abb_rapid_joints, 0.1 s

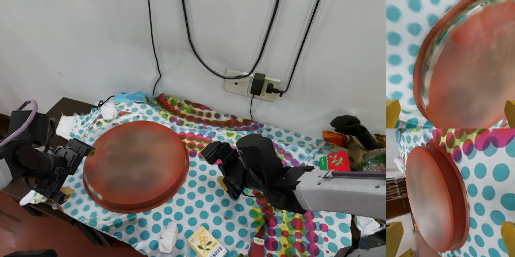R joints 40 81 30 13 -4 81, 275 -58 99, 56 58 -59, -34 -50 -80, 89. L joints 4 61 40 -44 11 -61, 246 294 114, 43 -16 -89, 78 -42 45, 94. Camera -97 -6 674, 66 1 -75, 1 -100 0
T_ROB_R: MoveAbsJ [40.1,80.7,30.3,13.5,-4.2,80.7], vmax, fine, tool0;
T_ROB_R: g_MoveTo 89.4;
T_ROB_L: MoveAbsJ [3.7,61.4,39.9,-43.7,11.3,-61.3], vmax, fine, tool0;
T_ROB_L: g_MoveTo 93.6;

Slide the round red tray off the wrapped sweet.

T_ROB_R: MoveAbsJ [39.8,84.8,28.3,20.1,-0.2,87.4], vmax, fine, tool0;
T_ROB_R: g_MoveTo 89.7;
T_ROB_L: MoveAbsJ [4.3,59.0,35.0,-42.5,13.5,-63.3], vmax, fine, tool0;
T_ROB_L: g_MoveTo 94.0;
